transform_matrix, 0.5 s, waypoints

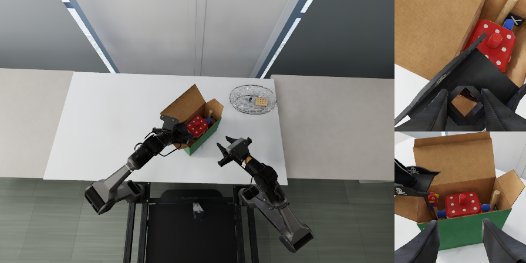R 207 -126 372, 67 56 -49, 64 -77 -1, 43. L 269 86 296, 51 -24 -83, -33 -94 7, 34. Camera 0 0 1108, 32 -2 -95, 3 -100 3
right matrix: 0.381 0.637 0.670 0.207 0.304 -0.771 0.560 -0.126 0.873 -0.009 -0.487 0.372; gripper: 0.043
left matrix: 0.797 -0.328 0.508 0.269 -0.236 -0.942 -0.238 0.086 0.556 0.070 -0.828 0.296; gripper: 0.034

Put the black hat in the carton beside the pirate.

right matrix: 0.381 0.637 0.671 0.207 0.304 -0.771 0.559 -0.127 0.873 -0.009 -0.488 0.371; gripper: 0.044
left matrix: 0.842 -0.151 0.518 0.299 -0.095 -0.987 -0.132 0.012 0.531 0.062 -0.845 0.266; gripper: 0.026
